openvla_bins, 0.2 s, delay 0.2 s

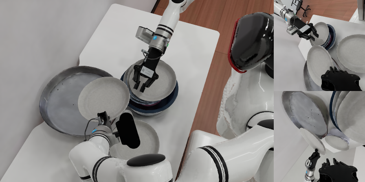R 9 -12 907, -40 92 -5, 82 38 42, 18. L -96 96 884, -1 -19 98, 27 95 19, 6. Camera 1023, 0 -52 -86

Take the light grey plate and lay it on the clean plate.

157 124 144 137 133 142 75 150 154 122 131 122 131 0
